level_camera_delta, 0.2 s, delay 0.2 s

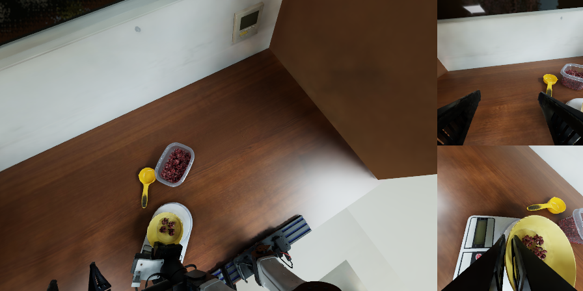R -202 639 -147, -65 65 39, 28 -27 92, 8. L -384 543 -197, -41 11 91, 91 9 40, 96. Camera 718, 0 95 30, 100 0 0

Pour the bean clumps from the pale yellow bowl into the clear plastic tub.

R489451515498511498492 L500500500500500500501
